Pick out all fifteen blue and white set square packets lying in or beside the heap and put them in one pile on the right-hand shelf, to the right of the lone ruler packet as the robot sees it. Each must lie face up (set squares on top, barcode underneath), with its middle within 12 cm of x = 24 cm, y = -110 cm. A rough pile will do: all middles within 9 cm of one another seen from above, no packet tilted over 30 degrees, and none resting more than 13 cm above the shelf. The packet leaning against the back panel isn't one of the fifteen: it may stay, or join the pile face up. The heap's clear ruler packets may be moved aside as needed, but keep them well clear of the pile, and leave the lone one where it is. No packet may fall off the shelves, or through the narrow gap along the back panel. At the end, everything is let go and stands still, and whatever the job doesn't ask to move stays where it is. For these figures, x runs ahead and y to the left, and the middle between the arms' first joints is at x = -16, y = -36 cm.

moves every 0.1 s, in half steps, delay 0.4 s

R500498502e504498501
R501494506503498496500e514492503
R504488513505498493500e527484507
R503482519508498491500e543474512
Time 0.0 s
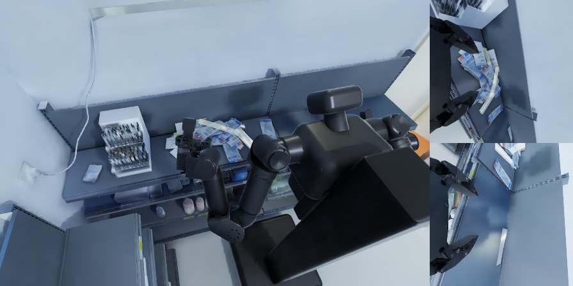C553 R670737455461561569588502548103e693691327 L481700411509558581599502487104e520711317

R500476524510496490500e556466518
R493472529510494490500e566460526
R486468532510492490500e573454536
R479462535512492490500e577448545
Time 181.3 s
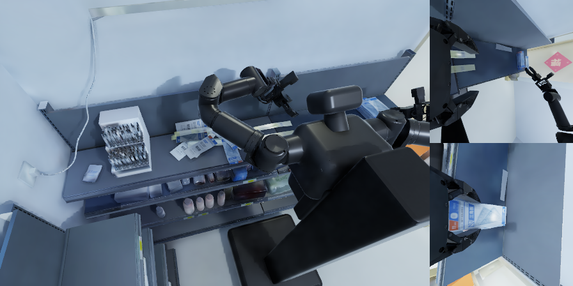C553 R752732486481568571596496529076e734649370 L610706461576565504508496400103e495648408

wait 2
L491500506500498498500e495504495
L466504520500494498500e481512480
L428510536503488496500e464522461
L387518549503480496500e448530438
L347528549503474496500e440534414
L314542541504472501500e438536395
L285558522501468506500e441534377
L265570494498466510500e449530365
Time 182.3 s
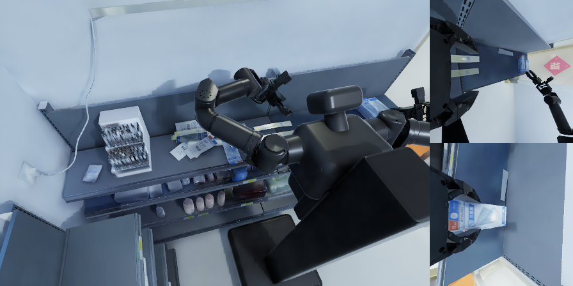C553 R752732486481568570596496529076e734649370 L597708467576564511515498401103e489651400

L255576461496468513500e461522355
L253580427491468517500e476510353
L266578400486470520500e489500358
L288570380484472521500e502492368
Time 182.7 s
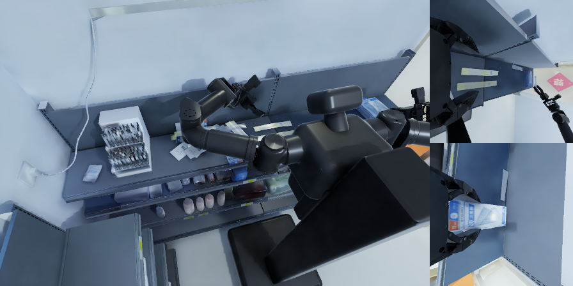C553 R752732486481568570596496529076e734649370 L556718472569567527534503406103e479656378

L318558373484476521500e511486384
L354544378485482518500e516482403
L394528401488486512500e515484430
L438516438493492507500e509490459
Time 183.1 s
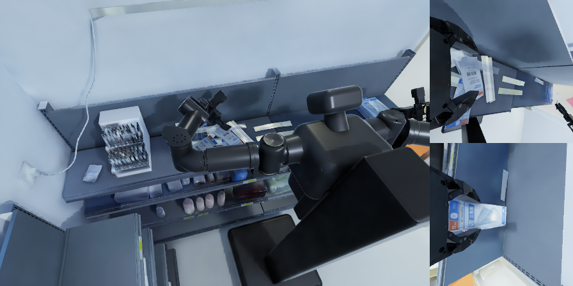C553 R752732486481568570596496529076e734649370 L510733455552578533551502414103e475657352

L476506473e505496483
L495502493
hold
hold
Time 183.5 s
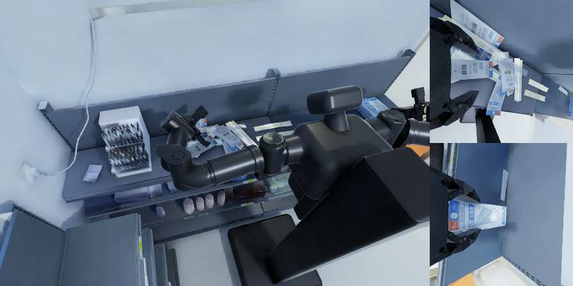C553 R752732486481568570596496529076e734649370 L487739435541586531559501419103e477655337

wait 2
L501510504500500500482
L501520506500498502482
R501502504 L503526509502498502486
R503506509 L503530509502500500494
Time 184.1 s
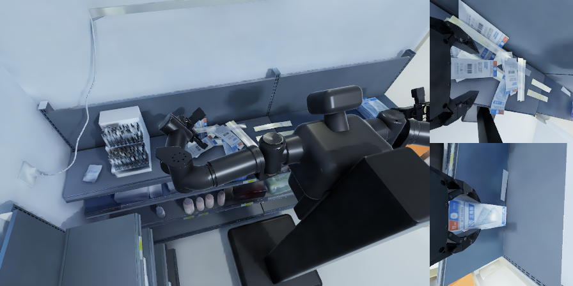C553 R752732486481568570596496529076e734649370 L486739434541586531559501419103e478655336

R502508513 L503532509
R498506512 L501524506
R499510516 L503522507500500502500
R502514523 L502526511502498502500
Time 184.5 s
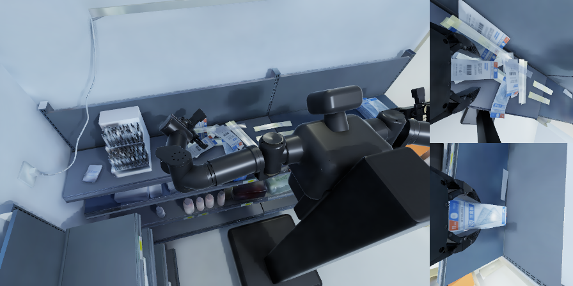C553 R753733486481569570596496529076e734649370 L486743436540586532560502420086e477655337

R503516527 L504530509
R501510518 L503522505
R501512516 L504516503
R504516521 L504514503
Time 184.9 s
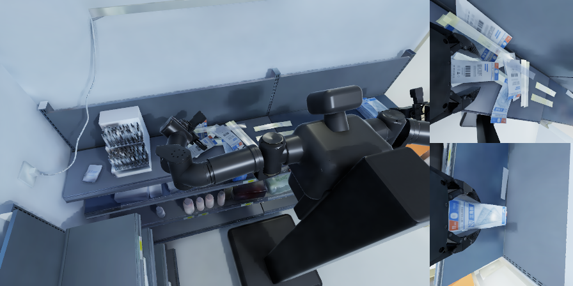C553 R753735489481569570596496529076e735650373 L486748438538586533561504420086e477656339

R504520525 L504518503
R501512518 L504512503
R499512514 L502512500
R501516516 L502514502
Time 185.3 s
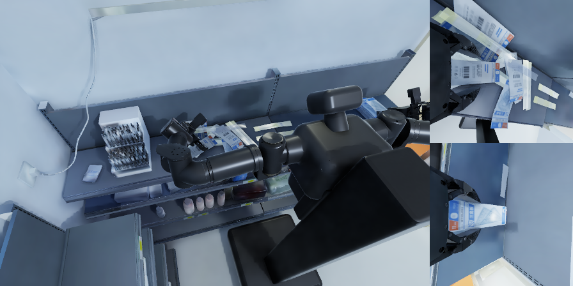C553 R754738493481569570596496529076e735652378 L486752438538586533561504421086e476657341

R501522514 L502514500
R501522508 L504510501
R499518504 L504504501502500500494
R498514502 L506500501502500500494
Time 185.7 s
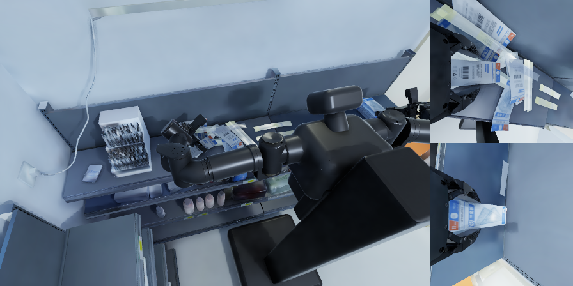C553 R755741496481568570596496529076e735654382 L486754439538586533561504421086e476658342

R497506504500500500529 L504498499500500500477
R499500504500500500529 L500498498500500500480
R499496504502500500524 L498498498500500500485
R499494504502500500511 L500500498500500500488
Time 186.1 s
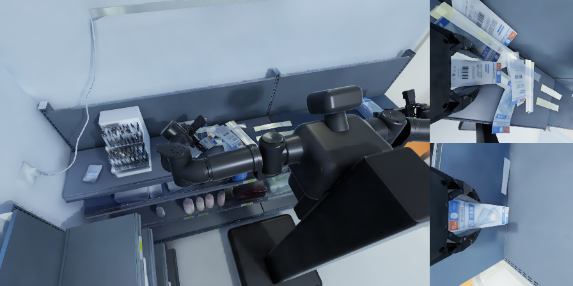C553 R755745496481569570596496529077e735655385 L486755439538586534561504421080e476658343

R498486502 L500492500500500500488
R498478502 L502482500500500500488
R496462499 L500462500
R494450497 L500448502
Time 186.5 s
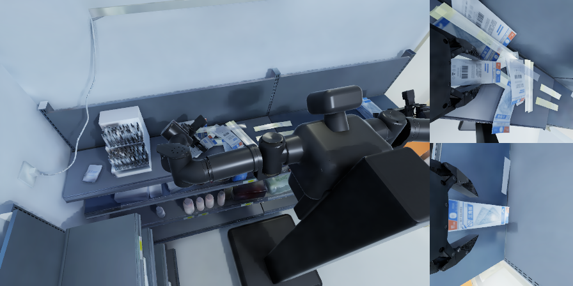C553 R755745497481568571596496529104e735655385 L486755439538586534561505421075e476658342

R490434476 L497434504
R484424454 L499426504
R483422438 L499422504
R481424436 L499424506
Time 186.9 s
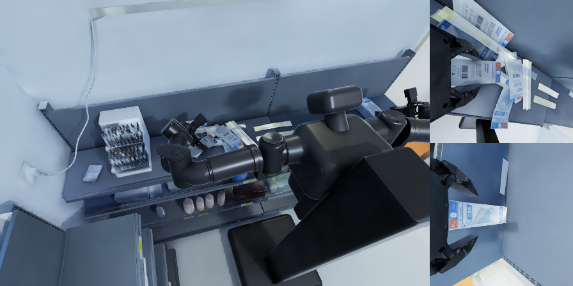C553 R755738496482568570596496529104e735652380 L486749438538586533561504421075e477657340

R487456461 L499454506
R494484489 L501482504
R492500501
R494500501
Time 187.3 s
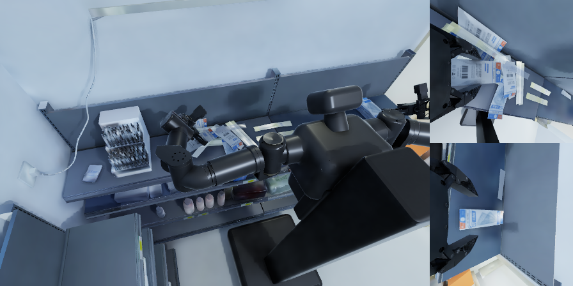C553 R753723484481568571596496529104e733647368 L486733439538586534561504421075e477655336

R496500501
R498498500
hold
hold
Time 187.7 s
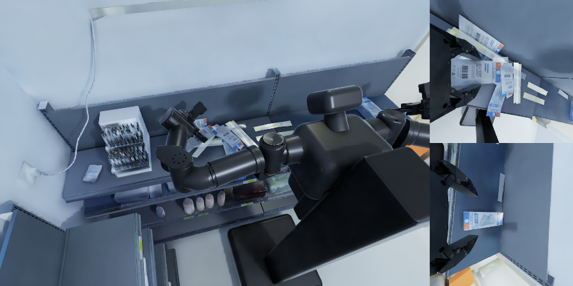C553 R752722483481568571596496529104e732646364 L486732439538586534560505421075e478654335

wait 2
L513500506501502496490e499502508
L553504524504508489490e494506523
L608508544508518479490e488512545
L665508556510526465490e486518567
L712500561513528453490e487526583
L742490556510524443490e491538596
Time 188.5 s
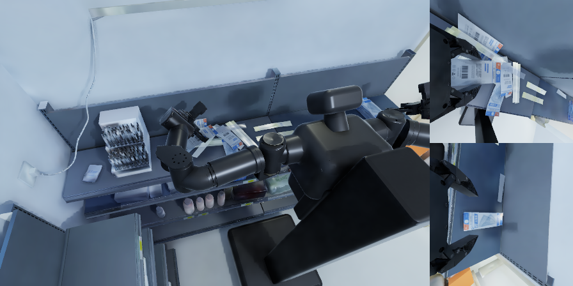C553 R752722483481568571596496529104e732645364 L490732441542584535560504420075e477655338

L760472545508522434490e499548606
L766452534505516428490e511560610
L753436526498506422490e521570609
L730426522488500419490e534578606
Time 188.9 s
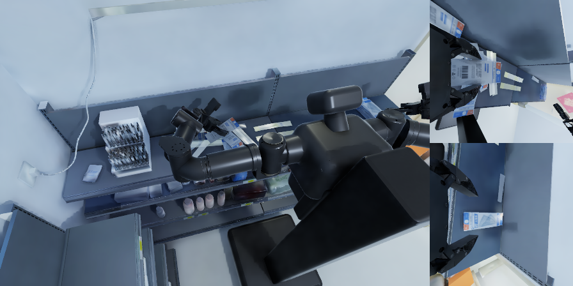C553 R752721483481568571596496529104e732645364 L529730454571562534546495412075e476660352

L699428524480492421490e547584598
L668442528471486428490e555586587
L639460527463484436490e562582574
L615478527461484446490e564576560
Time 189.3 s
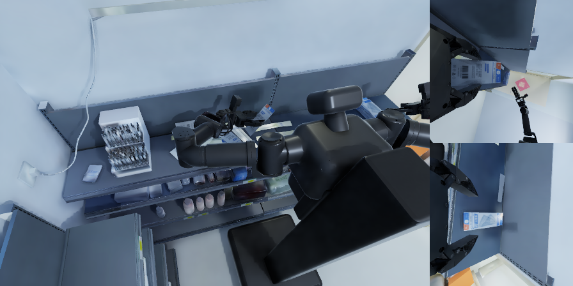C553 R752721483481568571596496529104e732645364 L578714462593515532535474410075e479672372

L591494525462484454490e563568546
L572508517464486465490e557556535
L555514508472490475490e544542524
L536510503484496485490e530526514
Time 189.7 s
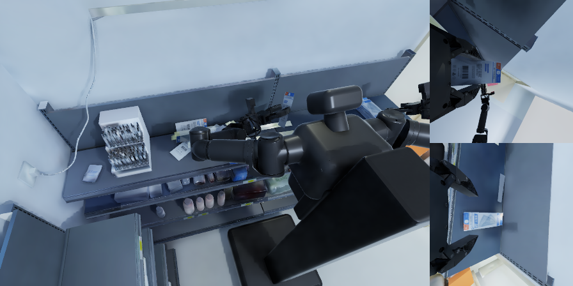C553 R752721483481568571596496529104e732645364 L604704471586481547527439425075e489687387

L518506499493500495490e513512506
L504504501
hold
hold
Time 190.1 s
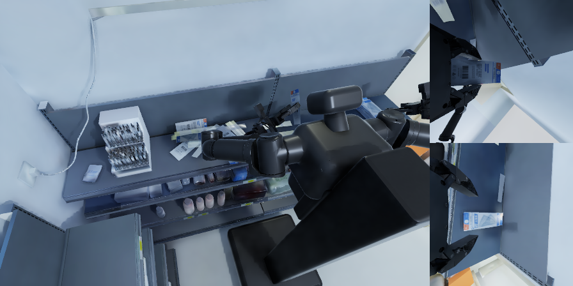C553 R752721483481568571596496529104e732645364 L615705474578476557519422441075e498695392

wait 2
R480502509500496502500e503498507
R424506525500484512500e506496525
R347510545501466527500e511494553
R278516549503452539500e514496580
R228520530501446551500e513502598
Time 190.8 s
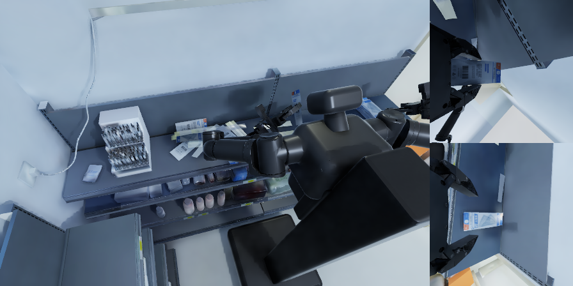C553 R751722483480568571595497530104e733645366 L615706474578476558519421442075e499696393

R200520496494444564500e508516611
R195510465491444574500e500534620
R213496437487452581500e490554620
R248486420485462585500e482572611
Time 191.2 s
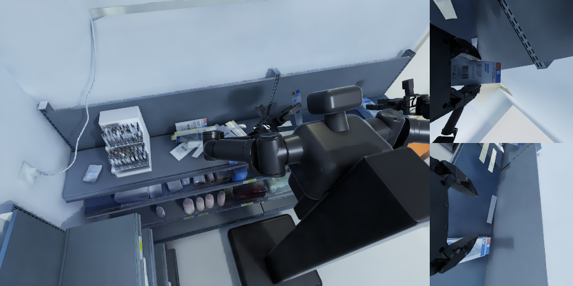C553 R710722492443555561580520557104e734646379 L615706474578476558519421442075e499696393

R293482411481474584500e472586597
R337484415477486579500e466596577
R377488425475496571500e461598556
R412498435475502558500e463594536
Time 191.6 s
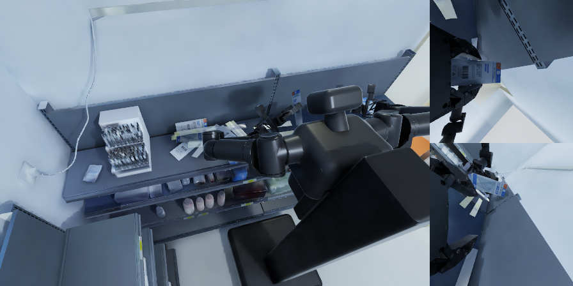C553 R652718483406511533533557575104e733655400 L615706474578476558519421442075e499696393

R440502448477506547500e466580520
R462506463482506533500e472562511
R478508476489504518500e483538503
R490506488495502507500e492516501
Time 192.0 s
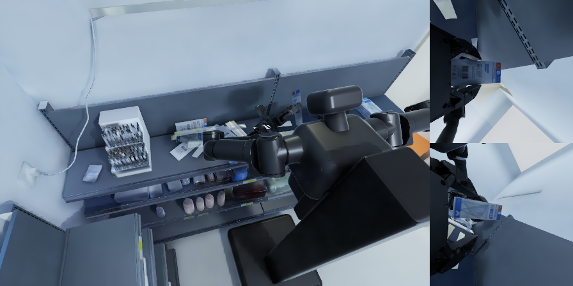C553 R625713469412464532493576565104e726673414 L615706474578476558519421442075e499696393

hold
hold
hold
hold
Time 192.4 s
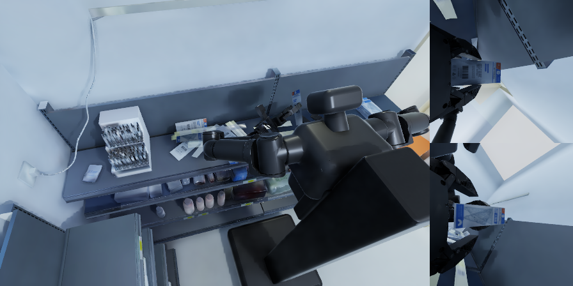C553 R621714465418457537485579560104e723681415 L615706474578476558519421442075e499696393

R488500500
R476500496
R472498495
R472498495
R472500495
